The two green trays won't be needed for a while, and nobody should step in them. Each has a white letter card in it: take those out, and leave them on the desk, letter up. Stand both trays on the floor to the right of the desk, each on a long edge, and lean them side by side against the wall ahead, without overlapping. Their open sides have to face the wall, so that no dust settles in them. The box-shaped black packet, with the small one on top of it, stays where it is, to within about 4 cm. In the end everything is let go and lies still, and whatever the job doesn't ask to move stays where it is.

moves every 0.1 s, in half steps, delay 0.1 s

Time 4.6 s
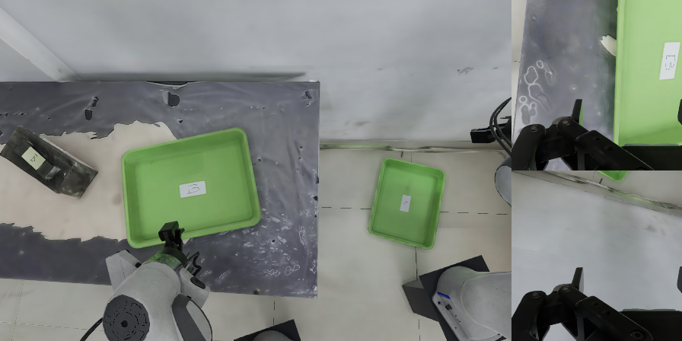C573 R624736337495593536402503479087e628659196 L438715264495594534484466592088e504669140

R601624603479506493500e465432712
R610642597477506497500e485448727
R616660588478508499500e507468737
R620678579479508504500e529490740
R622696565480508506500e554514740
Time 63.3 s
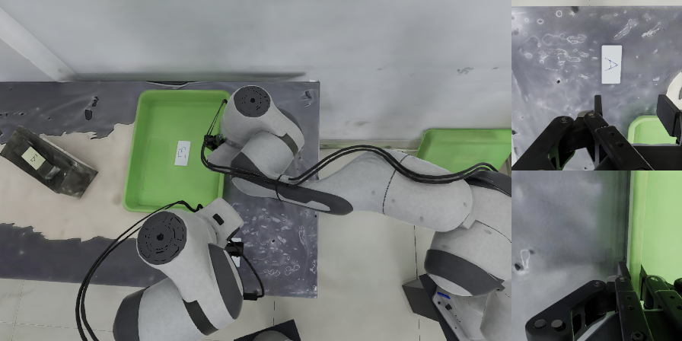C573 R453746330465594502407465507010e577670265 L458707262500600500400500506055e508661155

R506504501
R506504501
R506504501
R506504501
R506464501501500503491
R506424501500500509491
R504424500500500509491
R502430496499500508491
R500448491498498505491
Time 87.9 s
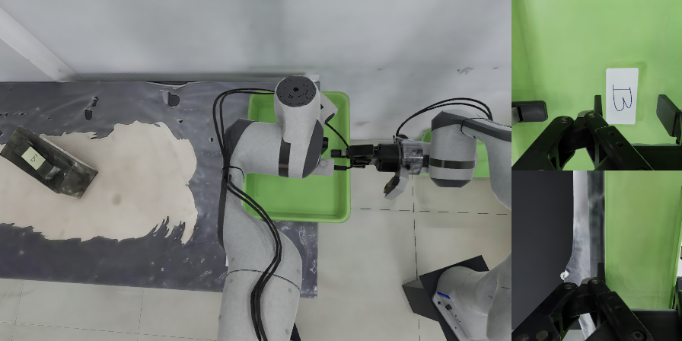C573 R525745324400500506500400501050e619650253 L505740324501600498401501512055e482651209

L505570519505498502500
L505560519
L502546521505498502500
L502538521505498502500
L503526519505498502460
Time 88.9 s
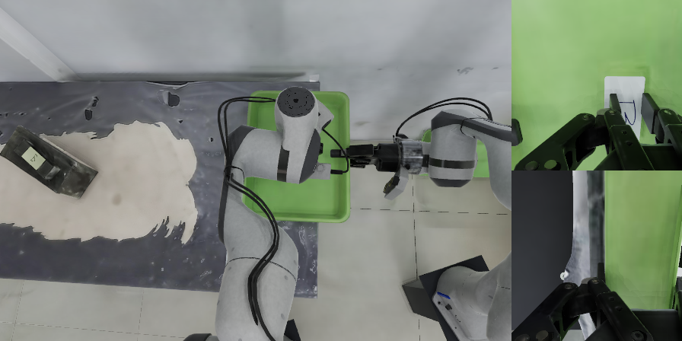C573 R525745324400500506500400500050e619650253 L503749325499600499401499511022e480652212

L519532511501500498483
L520532509501500498493
L517532510
L517532510
L517532510
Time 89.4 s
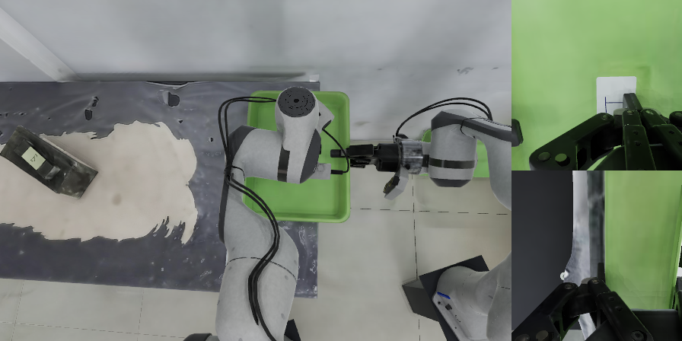C573 R525745324400500506500400500050e619650253 L503749325499600500401499511000e481652211

L517532510
L517532510
L517532510
L517532510
L517494510
L517458510
L517422510
L514390508
L509370509
L507364505
L504402506
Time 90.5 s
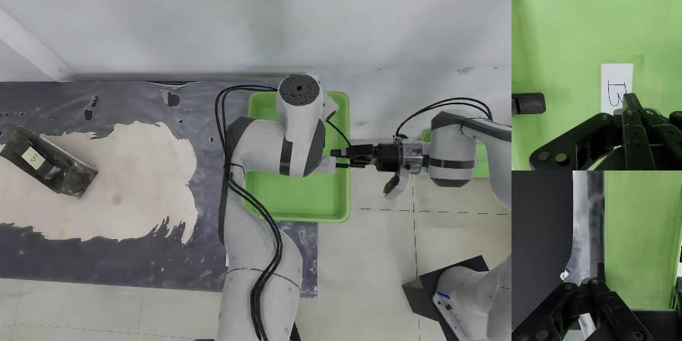C573 R525745324400500506500400500050e619650253 L505735326499600500401499510000e482651209

L504442506
L503478508
L501498507
L501502507
L502500510
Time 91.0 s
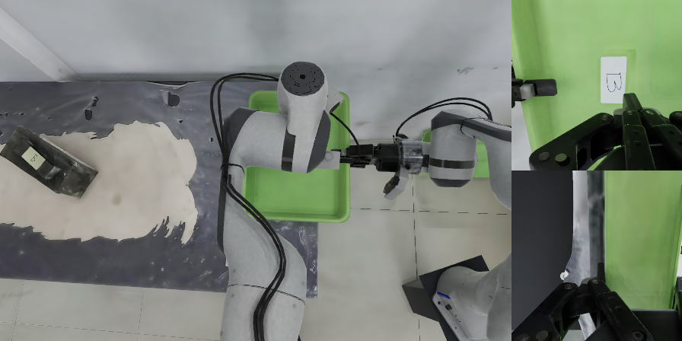C573 R525745324400500506500400501050e619650253 L505725325498600501401498510000e483651207

L502500510
L502500510
L501498507
L502498505
hold
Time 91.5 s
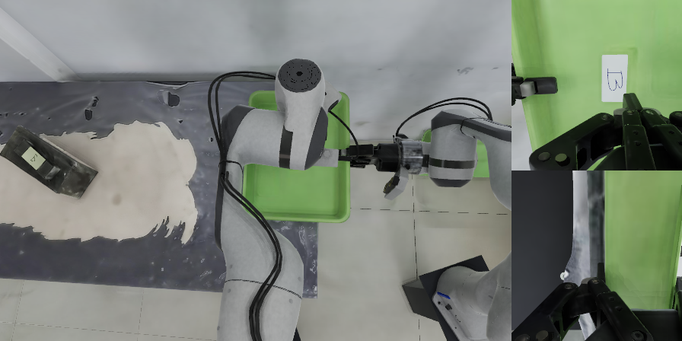C573 R525745324400500506500400501050e619650253 L505726326500600500401500510000e482651209

hold
hold
hold
hold
L498510499502500501514
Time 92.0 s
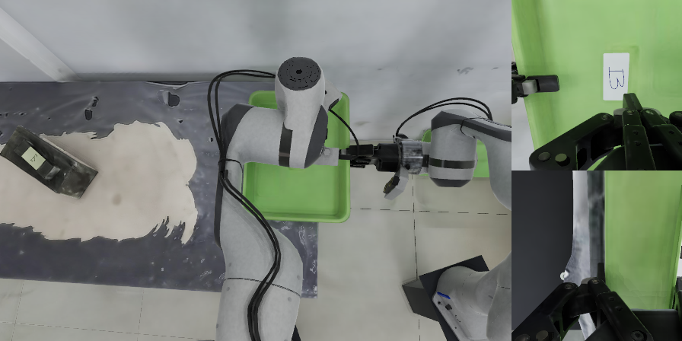C573 R525745324400500506500400501050e619650253 L505725327500600500401500511000e482651209

L498522499502500501509
L500542500502500501526
L502562501502498501517
L502576505502498501534
L501582507504498502525
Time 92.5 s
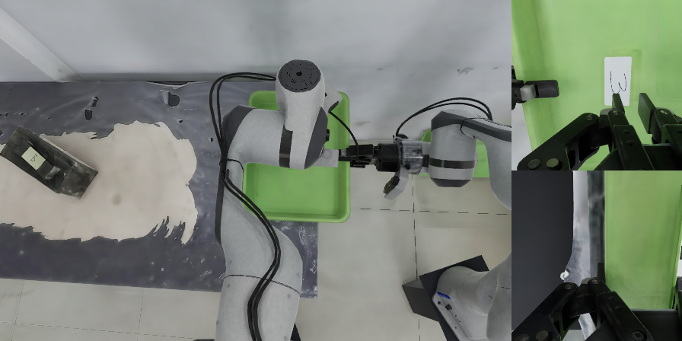C573 R525745324400500506500400501049e619650253 L506729326501600498401501511026e482651210

L500584509505498502525
L498582510505498502516
L499580508507496505509
L497580507507496505500
L499572506507496505500
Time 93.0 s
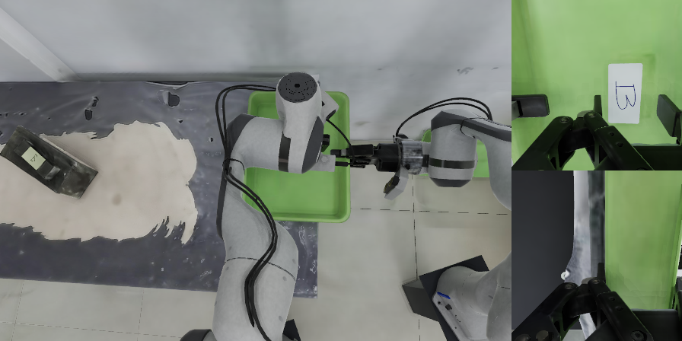C573 R525745324400500506500400501049e619650253 L506742326502600497401502512056e480652213

L500562504507496505500
L500550504507496503500
L500542504507498503500
L498530504507498505460
L498528504507498505460
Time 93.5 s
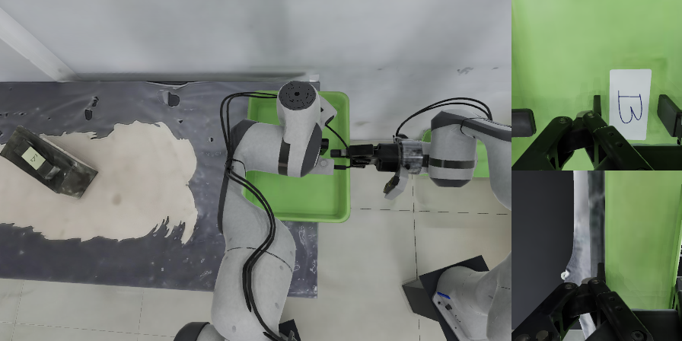C573 R525745324400500506500400501049e619650253 L506750327502600497401502511056e479653215

L499528502507498505460
L503530499505496502460
L505532498504496502465
L504532495504496502475
L504532495504496502484
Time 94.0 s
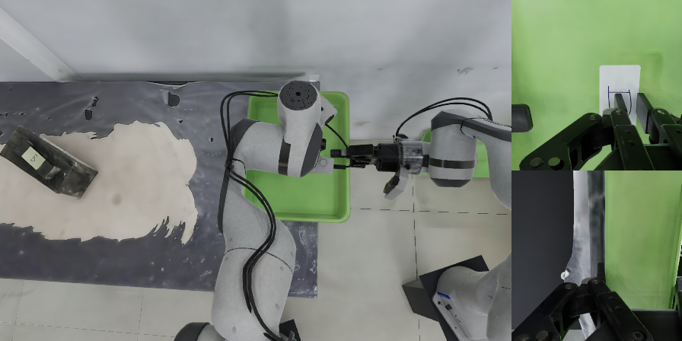C573 R525745324400500506500400501049e619650253 L505749328501600499401501511013e479653215

L507532494504498502493
L508532492
L508532492
L508532492
L508532492
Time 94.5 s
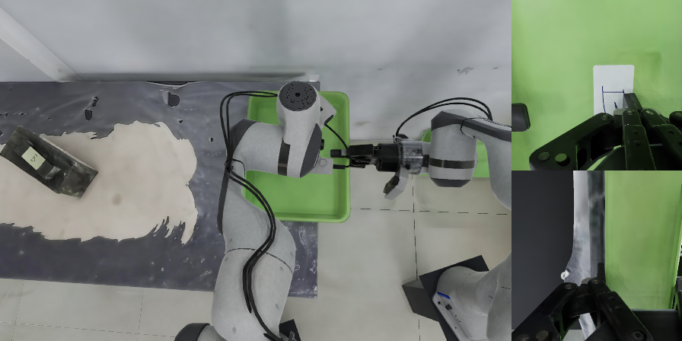C573 R525745324400500506500400501049e619650253 L505749328500600499401501511000e479653215

L508532492
L508532492
L508532492
L508494492
L508458492
L508422492
L503386493
L498362495
L496352494
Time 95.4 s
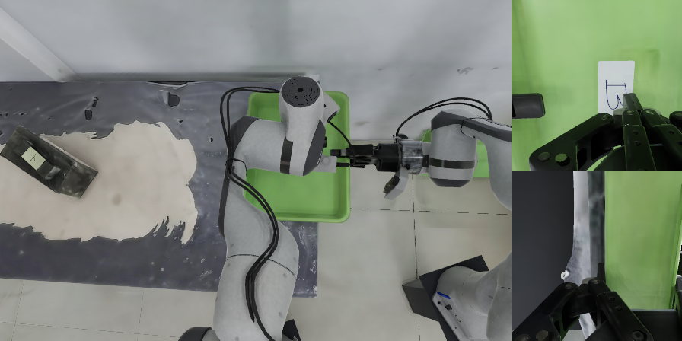C573 R525745324400500506500400501049e619650253 L506742328500600500401500511000e480652213

L496390494
L496432494
L498468495
L498486495
L497490497
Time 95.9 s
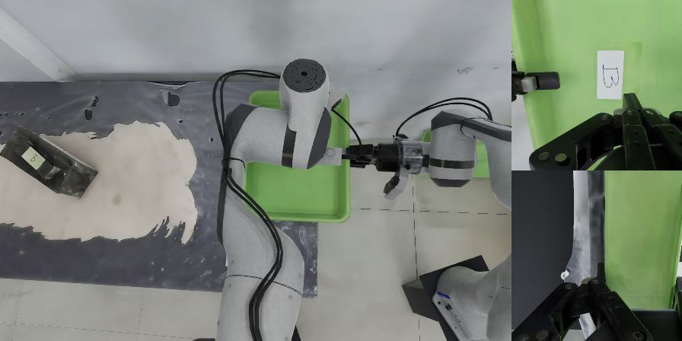C573 R525745324400500506500400501049e619650253 L506727328499600501400499510000e482651210

L497490497
L496488498
L498490499
L498492499
L499494497
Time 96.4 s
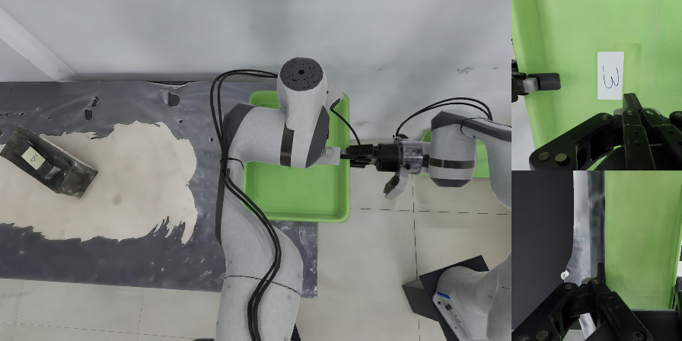C573 R525745324400500506500400501049e619650253 L506726327500600500401500510000e482651210

hold
hold
hold
hold
hold
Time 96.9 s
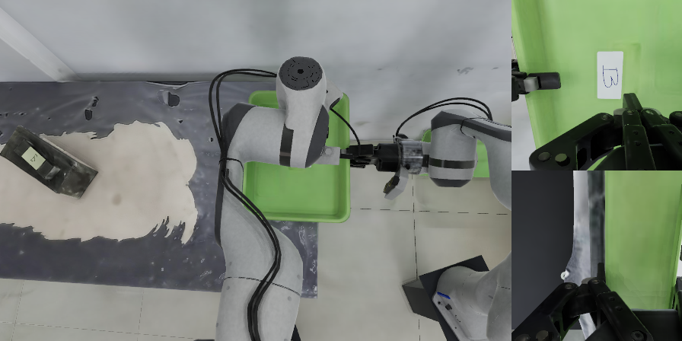C573 R525745324400500506500400501049e619650253 L506725327500600501401500510000e482651210

hold
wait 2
R500500500500500500514 L503514499500500500514
R500500500500500500507 L504526500500500500509
R500500500500500500515 L509546500500500500526
R501498503500500500508 L512564503500500500517
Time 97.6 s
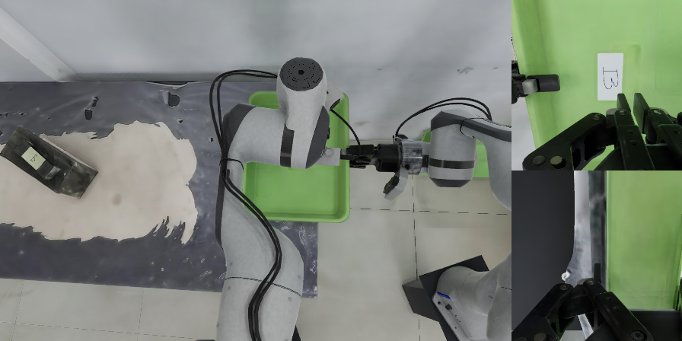C573 R524746324400500506500400501057e619650253 L506726326500600500401500511012e482651209

R503494503502502501506 L516576509503500499533
R504492506 L516584514503500499524
R504490506 L515588515504500500522
R504490506 L512584518504498500513
R504490506 L507566518505498502505
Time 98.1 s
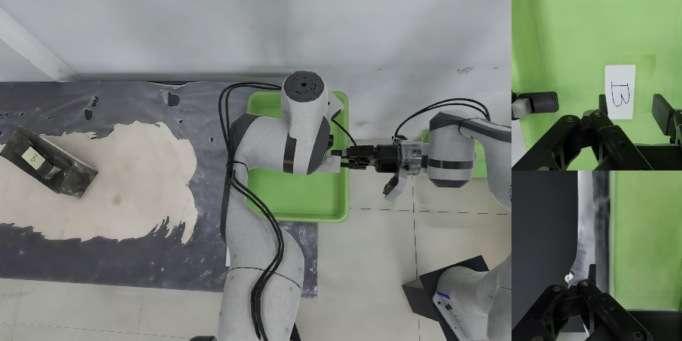C573 R524747324400501505499400501064e618650253 L508738325501600498401501512050e482651211

R504490506 L505556518505498502500
R504490506 L505546519505498502500
R502490505 L505542518505498502500
R503490503 L505540519507496503500
R501494503 L505534518507496503500
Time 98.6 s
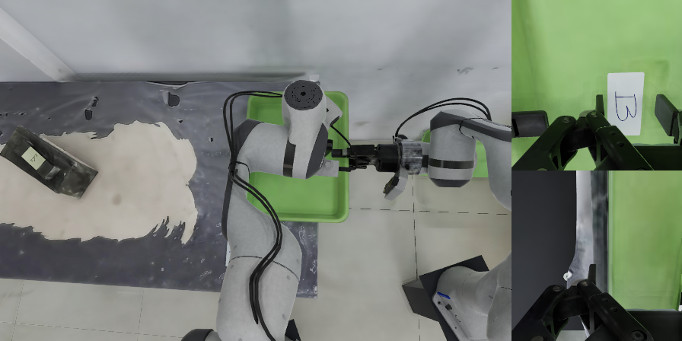C573 R525746324400500506500400501064e619650253 L508746325501600497401501512052e480652213

L505532518505498502500
L505530518505498502500
L505530519505498502500
L505532519505498502500
L505526518505498502500
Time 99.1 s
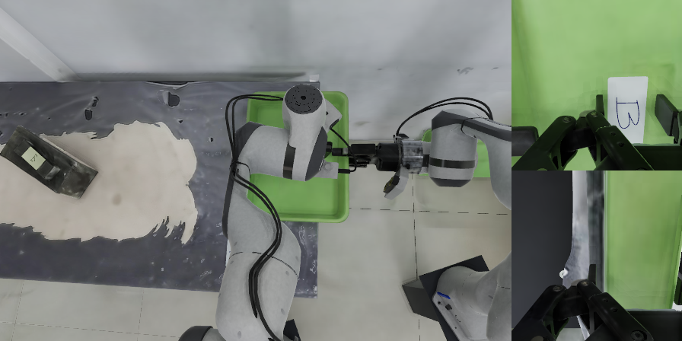C573 R525745325400500507500400500064e619650253 L508750325501600497401501512052e480652214

L507520518505498502500
L507518518505498502500
R499502497 L507518518505498502500
L507518518506498501500
R499502497 L507518518506496501500
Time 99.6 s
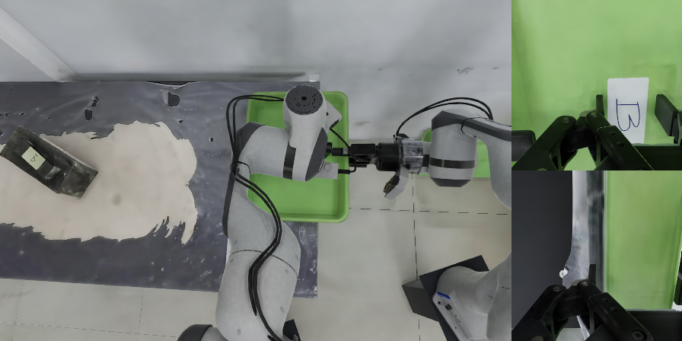C573 R525745325400500507500400500064e619650253 L508751325500600498401501512052e480653214

L507518514
L505516509
L504516506
L504516506
L505516504
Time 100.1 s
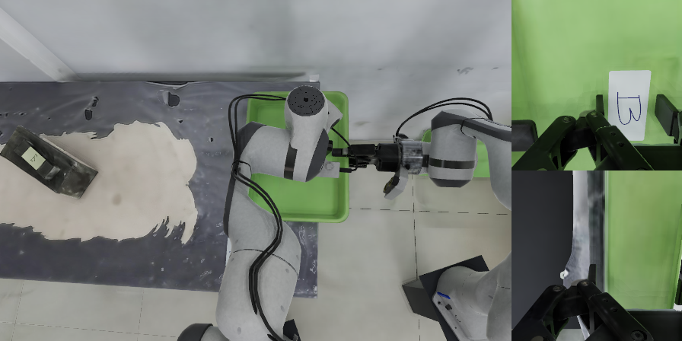C573 R525745324400500507500400500064e619650253 L508751327500600500401500511052e480653214

L503516503
L503516503
L504516502
L504516502
L504516502
L504516502
L504516502
L501510503
L501504503
L501504503
L501504503
L501504503500500500460
L501504503500500500460
L500506500500500500460
L499502497498500499461
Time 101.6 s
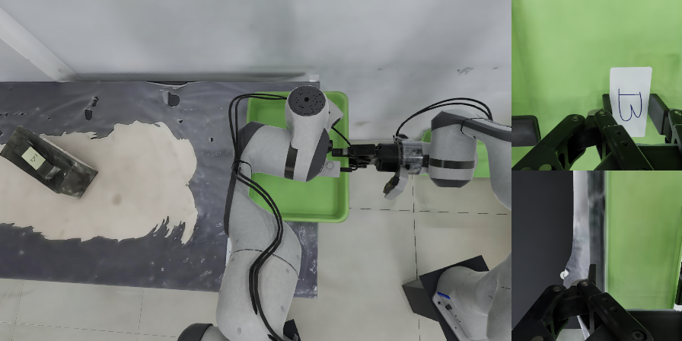C573 R525745324400500507500400500064e619650253 L509750327500600501401500511038e480653215

L500504496497500501465
L500504496497500501465
L500504496497500501465
L500504496
L500504496
L500504496
L500504496
L500504496
L500504496
L500504496
L500504496
L500504496
L500504496
L500504496
L500504496
L500504496
L500504496
L500504496
L500504496
L500504496
R500500500500500500460 L500474496
R500500500500500500460 L500444496
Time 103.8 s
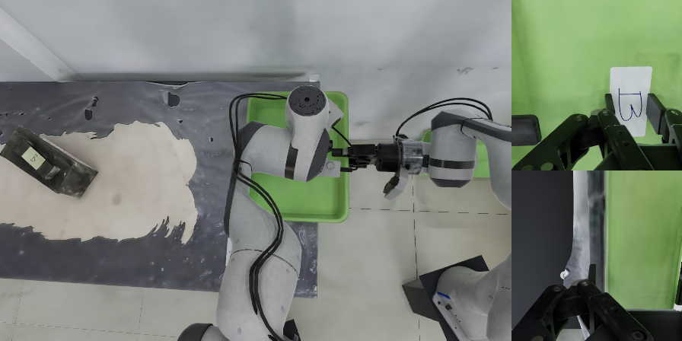C573 R525745324400500507500400500061e619650253 L509750327500600501401500511036e480653214

R500500500500500500460 L500430496
R500500500500500500460 L500402496
R501502498500498500460 L501388494
R501502498500498500460 L501386492
R501502498500498500460 L503406488
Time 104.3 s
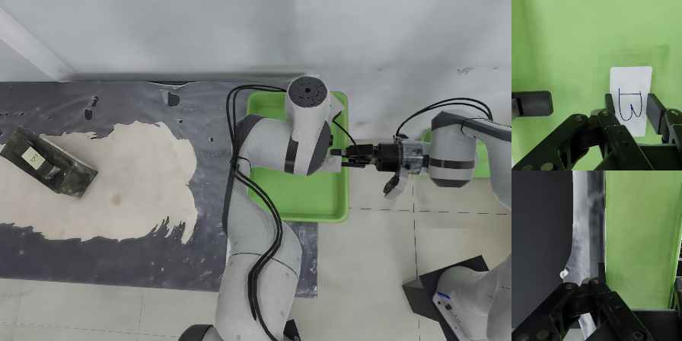C573 R525745325400500507500400500049e619650253 L508742329499600501401499510036e480652214

R501502498 L505418485
R501502498 L504428482
R501502498 L504432482
R501502498 L505434485
R501502498 L503436484
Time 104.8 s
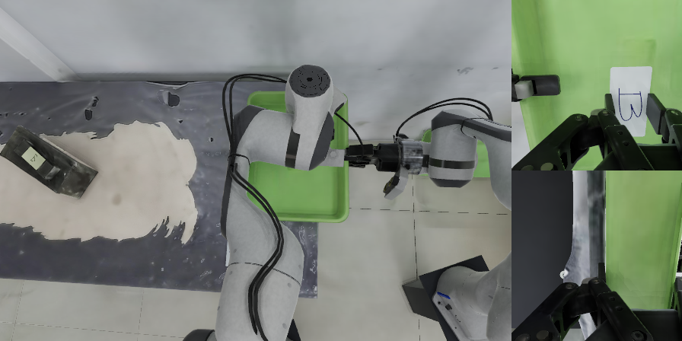C573 R525745325400500507500400500049e619650253 L508734329498600501400498510036e481652212

R501502498 L503440484
R501502498 L504442482
R501502498 L504444482
R500502500 L504444482
R500502500 L504450480
